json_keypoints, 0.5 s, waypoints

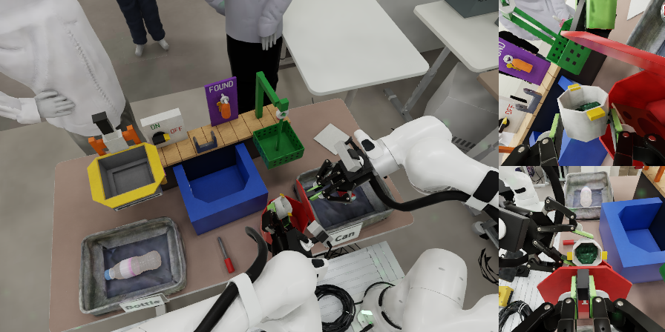R 327 -217 254, -2 85 -53, 100 2 0, 15. L 327 -123 199, 92 -20 -33, -39 -60 -70, 56. Camera 53 45 988, 48 -15 -86, -29 -96 0
{"right": {"points": [328.8, -318.7, 317.6, 309.1, -217.1, 254.3, 344.3, -216.4, 254.3]}, "left": {"points": [216.9, -98.4, 239.6, 312.5, -145.5, 172.8, 342.0, -100.2, 226.1]}}

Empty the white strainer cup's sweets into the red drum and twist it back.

{"right": {"points": [328.6, -318.8, 317.4, 316.5, -217.0, 254.3, 336.5, -216.6, 254.3]}, "left": {"points": [218.7, -109.1, 235.6, 322.8, -131.6, 177.4, 333.5, -139.7, 211.1]}}
